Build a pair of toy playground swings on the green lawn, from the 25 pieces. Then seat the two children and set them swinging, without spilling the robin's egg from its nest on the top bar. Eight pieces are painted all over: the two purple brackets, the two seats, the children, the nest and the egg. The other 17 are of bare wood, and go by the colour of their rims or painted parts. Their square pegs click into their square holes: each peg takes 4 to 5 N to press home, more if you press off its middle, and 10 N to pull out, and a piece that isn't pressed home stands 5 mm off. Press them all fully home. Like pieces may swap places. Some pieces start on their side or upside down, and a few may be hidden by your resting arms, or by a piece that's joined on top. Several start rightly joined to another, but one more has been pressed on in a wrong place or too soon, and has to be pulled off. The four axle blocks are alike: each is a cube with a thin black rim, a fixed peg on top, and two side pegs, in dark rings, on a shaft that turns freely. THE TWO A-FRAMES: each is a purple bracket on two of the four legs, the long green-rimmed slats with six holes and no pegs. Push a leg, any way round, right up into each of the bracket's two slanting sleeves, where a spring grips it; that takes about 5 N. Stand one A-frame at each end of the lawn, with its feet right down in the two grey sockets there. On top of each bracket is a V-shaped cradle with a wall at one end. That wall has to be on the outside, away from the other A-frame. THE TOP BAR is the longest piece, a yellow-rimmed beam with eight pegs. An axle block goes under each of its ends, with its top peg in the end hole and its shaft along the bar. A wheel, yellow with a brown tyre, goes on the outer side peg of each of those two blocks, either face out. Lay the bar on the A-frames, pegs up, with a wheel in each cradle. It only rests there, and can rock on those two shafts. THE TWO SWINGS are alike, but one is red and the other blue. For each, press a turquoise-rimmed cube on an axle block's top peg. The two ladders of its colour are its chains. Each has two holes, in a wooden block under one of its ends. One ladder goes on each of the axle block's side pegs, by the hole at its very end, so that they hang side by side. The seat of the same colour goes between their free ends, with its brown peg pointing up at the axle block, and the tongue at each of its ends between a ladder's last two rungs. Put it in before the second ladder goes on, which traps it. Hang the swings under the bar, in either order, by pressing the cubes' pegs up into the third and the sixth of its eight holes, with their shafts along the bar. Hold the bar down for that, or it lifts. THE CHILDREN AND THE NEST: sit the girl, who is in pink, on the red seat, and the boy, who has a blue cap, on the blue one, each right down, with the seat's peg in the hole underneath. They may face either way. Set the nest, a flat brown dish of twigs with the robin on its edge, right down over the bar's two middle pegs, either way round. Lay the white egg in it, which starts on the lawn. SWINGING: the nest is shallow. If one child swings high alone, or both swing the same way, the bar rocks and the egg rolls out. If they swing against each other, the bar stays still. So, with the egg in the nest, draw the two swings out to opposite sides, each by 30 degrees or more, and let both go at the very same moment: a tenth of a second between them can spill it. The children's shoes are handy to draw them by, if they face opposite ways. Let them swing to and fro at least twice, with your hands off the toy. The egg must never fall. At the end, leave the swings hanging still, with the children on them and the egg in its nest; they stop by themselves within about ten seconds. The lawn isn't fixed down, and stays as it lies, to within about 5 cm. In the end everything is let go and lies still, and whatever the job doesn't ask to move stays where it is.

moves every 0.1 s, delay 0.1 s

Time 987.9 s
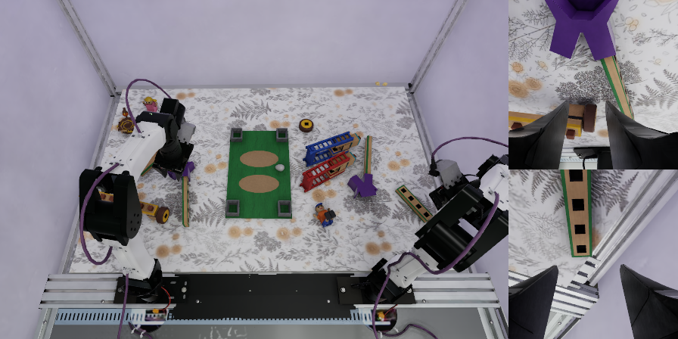C560 R634718337493597523585494552065 L435717370494598517597510477038

R491519497498501508500 L512498521508486494500
R491519497498501508500 L510498521509483494500
R491519497498501508500 L510497522509479493500
R491519497498501508500 L509497521510478493500
R491519497498501508500 L508497519509480493500
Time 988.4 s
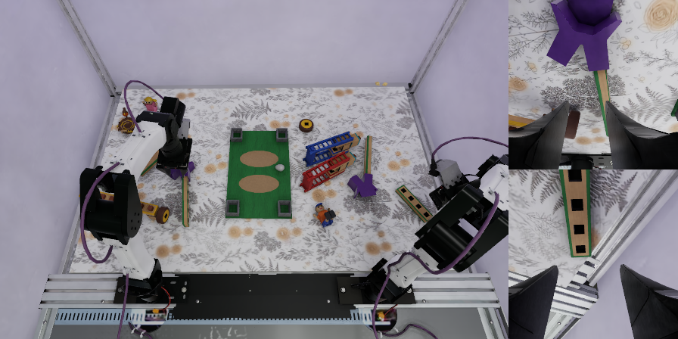C560 R634718337493597523585494552065 L437717372495598520600506498038

R492516497498501507500 L506497517508486495500
R495510498499501504500 L505497514507491496500
R498503500 L503497512506495498500
L502498511505497498500
L502498510504498499500
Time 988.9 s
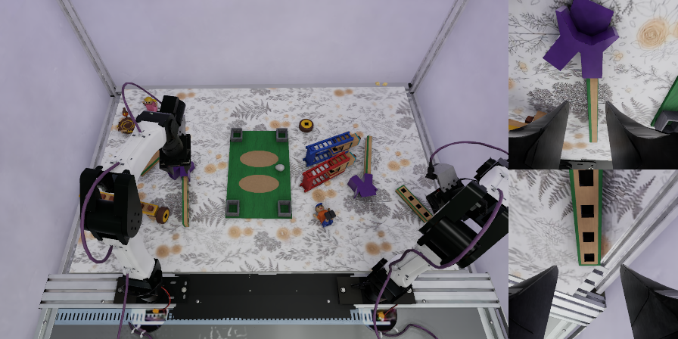C560 R632722336488597521586500551065 L438717374495597523600503508038

L502498509504498499500
L501498509504498499500
L501498509504499499500
L501498509504499499500
L501498509504499499500
L501498509504499499500
L501498509504499499500
L501498509504499499500
L501498508504499499500
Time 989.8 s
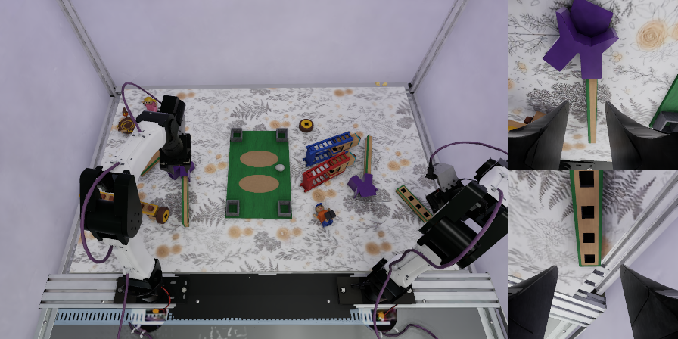C560 R632723336487597521586500551065 L439717375495597524600502509038

L501498507503499499500
L501498504
L500499503
L500499502
L500499502
L500499502
hold
L500499502
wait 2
R498507503500499500500 L500506503
R497514506 L501513505499499500500
